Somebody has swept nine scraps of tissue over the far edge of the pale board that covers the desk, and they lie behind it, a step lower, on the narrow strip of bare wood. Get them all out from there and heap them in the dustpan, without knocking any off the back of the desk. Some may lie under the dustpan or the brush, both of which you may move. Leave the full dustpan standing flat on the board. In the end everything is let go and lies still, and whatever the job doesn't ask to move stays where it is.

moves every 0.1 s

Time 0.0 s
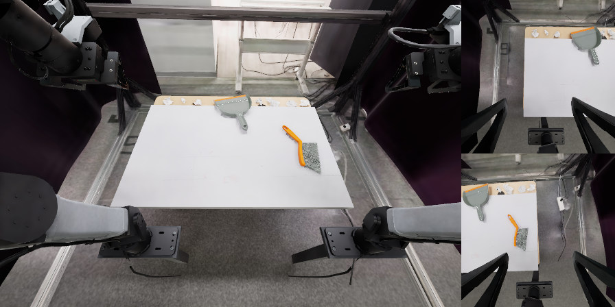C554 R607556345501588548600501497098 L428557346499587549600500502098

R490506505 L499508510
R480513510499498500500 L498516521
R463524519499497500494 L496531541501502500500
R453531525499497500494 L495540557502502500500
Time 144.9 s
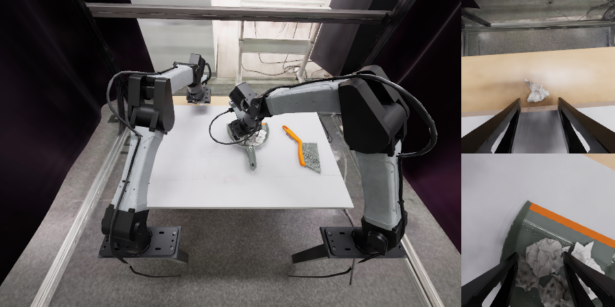C554 R512630376482590541588496547068 L468633429504588547600499492058

R487455513509501508500 L496460506506506501507
R496446526511503508500 L496460507507505501509
R505436540512505509500 L496459507507505500506
R514443561515507510500 L495459510508504500500
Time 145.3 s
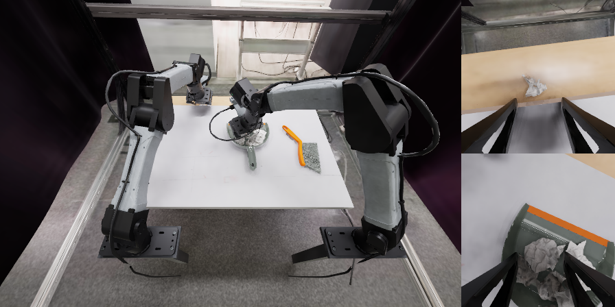C554 R514626379483590541589496545068 L469633426506590544599499487068

R523453576517509510500 L495460512509502500500
R528467582517508509495 L494460514510501500500
R525481582517507508495 L493460515510500500500
R522493581516506507494 L493460515510500500500
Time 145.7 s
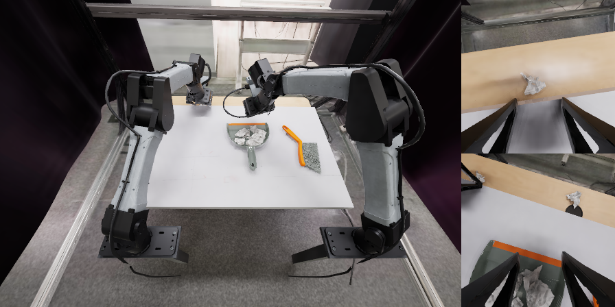C554 R527621400486585551594496533064 L469633426507590543599499486068

R521498579516505507500 L494460515511500500500
R519497578517505508500 L494459516511500499500
R518495577518505508500 L494459516511500499500
R512491567517504507500 L493460517511499499500
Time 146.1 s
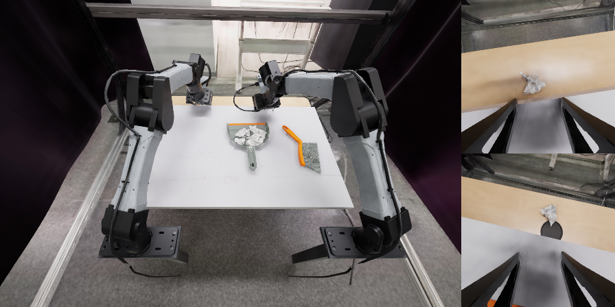C554 R538629418490582556597496523061 L469633425507590542599499485068

R506489556516502507500 L493460517511499500500
R498482540514500506500 L493460517511499500500
R493477530513498506500 L493460517511499500500
R489474523513497505500 L493460517511499500500
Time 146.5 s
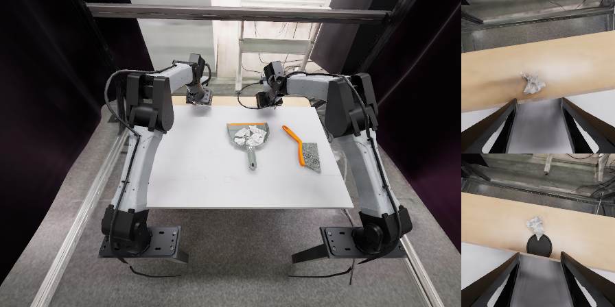C554 R542632425491581559598497520061 L469633425507590542599499485068

R489476522512498505500 L493460517511499500500
R490476521512498504500 L494462516510499499500
R490477521511498504500 L496469514509500499500
R490477520511498504500 L498481510506500500500
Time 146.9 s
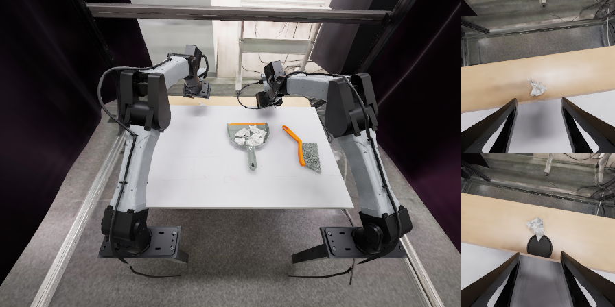C554 R542632425491580559598497520061 L467624428508587549599499486068

R490477520511498505500 L500493506503500500500
R490478520511498505500 L501499504
R490478520511498504500 L501500504
R490478520511498504500 L501501504
R490478520511498504500 L501501504
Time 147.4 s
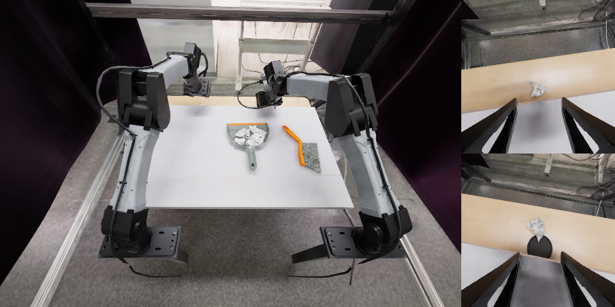C554 R542631425491580559598497520061 L467623429508587550599499486068

R490478520511498504500 L501501504
R490478520511498505500 L501502503
R490478520511498505500 L501502503
R490478520511498505500 L501503503
R490478520511498504500 L501502503
R490478520511498504500 L501503503
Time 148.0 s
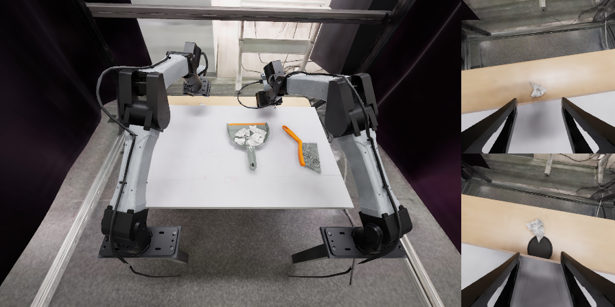C554 R542631426490580560598497520061 L467622429508586550599499486068

R491479519511498504500 L501503503
R492481517510498504500 L501503502
R492483516509499504500 L501504502
R492484515509499503500 L501504502
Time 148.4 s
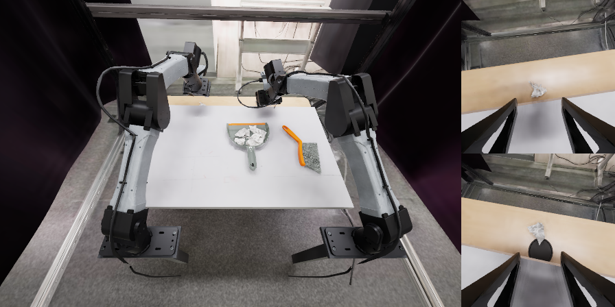C554 R541630427490578561598497521061 L467622429508586550599499486068

R493483515508499503500 L501504502
R493484515508499503500 L501504502
R492484515508499504500 L501504502
R492484514508499503500 L501504502
R493485514508499503500 L500504502
R493485514508499503500 L501504502
R492486514508499503500 L504507501500498501508
R492488515507499503500 L507510500499495501508
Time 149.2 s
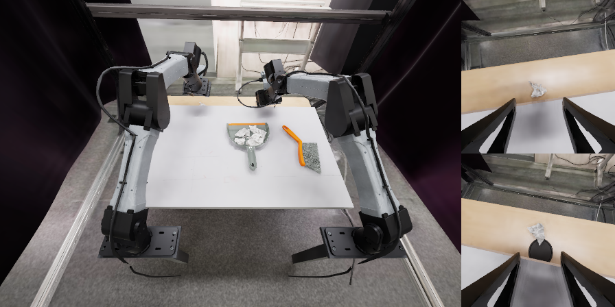C554 R541630427489578561598497521061 L467622429507586550599499486073

R491493517507499503500 L509517501497493501500
R490496520506498503500 L510524502496491501500
R490503522506499503500 L511537504495492501500
R490507523505499503500 L508555500492493501500
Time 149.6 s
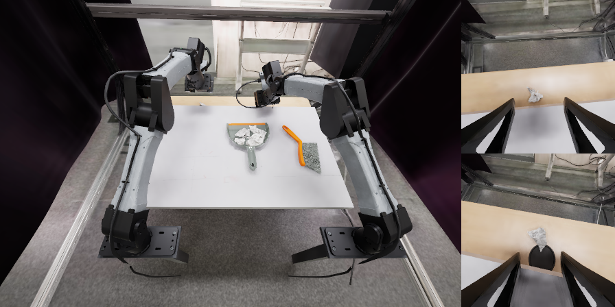C554 R540633430489578562598497521061 L470620432505584554600499492075

R491508522505499502500 L503562499491495502500
R492507522505499502500 L500558499492496502500
R494505518505499502500 L500546501495497502500
R495506515504499502500 L500537502497498501500
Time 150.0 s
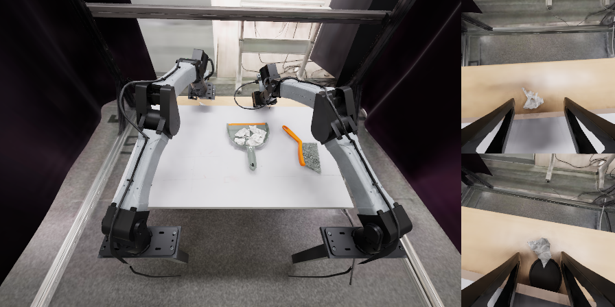C554 R538637435489576563598498520061 L470631433504587550600499494075

R496507511503499501500 L500535501497498501500
R497510510 L500536501497498501500
R499514504500498500500 L501540498496498502500
R501518499497498499500 L500543493494499502500
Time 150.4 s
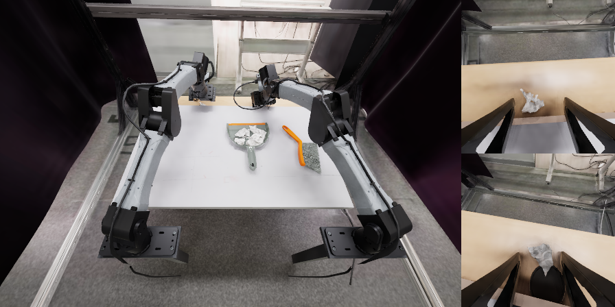C554 R538637437488575565598498520061 L470633433503587549600499495075

R501525494495498498500 L499546490492499502500
R502533490492498497500 L498551487490499503500
R504540485490498496500 L498557482488499503500
R506548481488499496500 L498558479486499503500
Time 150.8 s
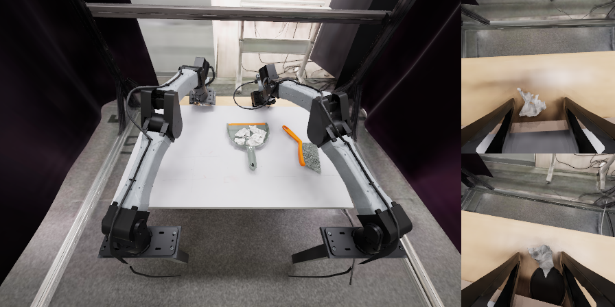C554 R537638437488576564598499521061 L470638433503588547600499495075

R506547481488499496491 L498548481488499503470
R507546482488499496491 L498548481488499503470
R508545482489499495494 L498547480488499503483
R509545482489499494500 L499546480488500503500
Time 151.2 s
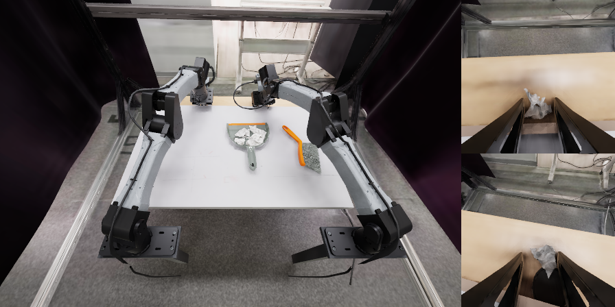C554 R536638437486576564598501521053 L470639433501589546600500496047

R509545482489499494500 L499546480488500502500
R510545482489499494500 L499546480488500502500
R510545482489499494500 L499546480488500502500
R509545482489499494500 L500546480488500502500
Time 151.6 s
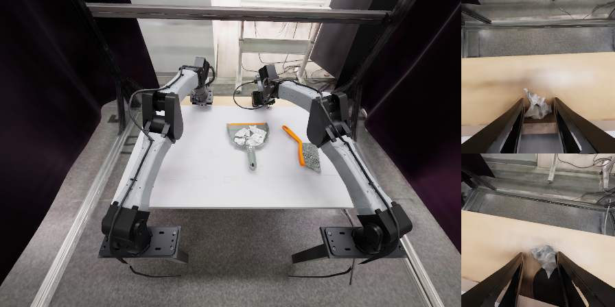C554 R536638437486576564598501521052 L470639433501589546600500496047

R509545482489499494500 L500546480488500502500
R509545482489499494500 L500546480489500502500
R509545482489499494500 L500546480489500502500
R509545482489499494500 L499547480489500502500
